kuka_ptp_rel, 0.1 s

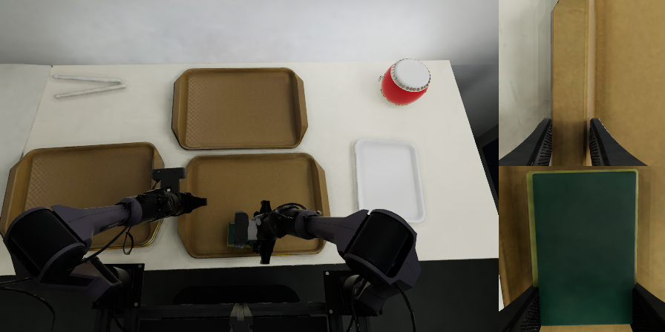R joints 47 103 -36 33 18 -65, 136 -52 24, 1 26 -97, 100 0 1, 56. L joints -42 92 -29 30 17 -72, 220 163 38, 30 -7 -95, 7 -99 10, 27. Camera -12 -13 942, 36 -1 -93, 3 -100 2

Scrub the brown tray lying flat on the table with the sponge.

R: PTP_REL {A1 1.61, A2 1.56, A3 -3.10, A4 -2.25, A5 1.15, A6 3.25}
R: GRIP(15.1)
L: PTP_REL {A1 -0.04, A2 -0.02, A3 0.03, A4 0.04, A5 0.00, A6 -0.07}
L: GRIP(0.0)
